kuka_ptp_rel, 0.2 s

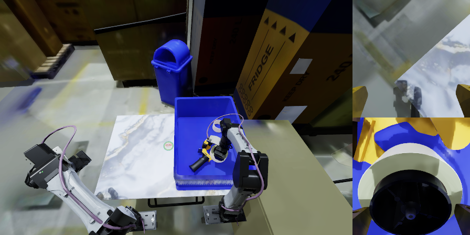R joints -8 101 75 -65 2 -65, 311 -283 80, -2 -4 -100, 83 -55 0, 90. L joints 51 75 90 -74 2 3, 190 456 285, 35 38 -86, 74 -68 0, 94. Camera -47 16 889, 62 -4 -78, -7 -100 -1

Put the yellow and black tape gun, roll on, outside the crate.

R: PTP_REL {A1 0.12, A2 0.02, A3 -0.06, A4 0.07, A5 0.12, A6 21.01}
R: GRIP(89.8)
